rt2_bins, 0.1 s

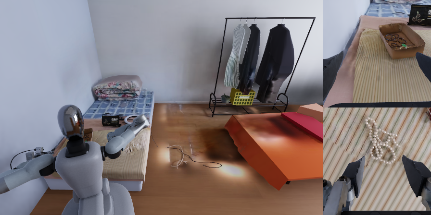R 451 -190 26, 37 6 -93, 14 -99 0, 49. L 424 342 248, 93 -23 -28, -24 -97 -2, 92. Camera -924 -256 1275, 82 -29 -49, -33 -94 0

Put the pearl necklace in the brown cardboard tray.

0 129 128 125 128 128 128 119 128 128 128 128 128 128 0
